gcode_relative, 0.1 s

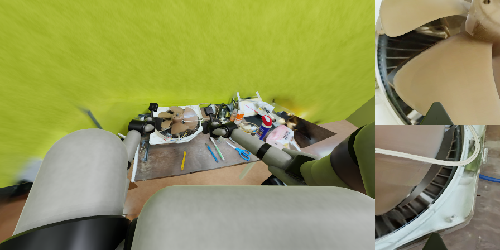R 603 -45 144, 74 27 -61, 33 -94 -1, 0. L 613 240 161, 77 -16 -62, -20 -98 0, 0. Base. Camera 63 59 702, 69 1 -72, 1 -100 0

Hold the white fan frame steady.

T1 G91 G1 X0.1 Y-1.2 Z-1.2 A-0.2 B0.2 C-0.1 S0.0
T2 G91 G1 X0.2 Y0.6 Z-1.4 A0.0 B0.1 C0.1 S0.0
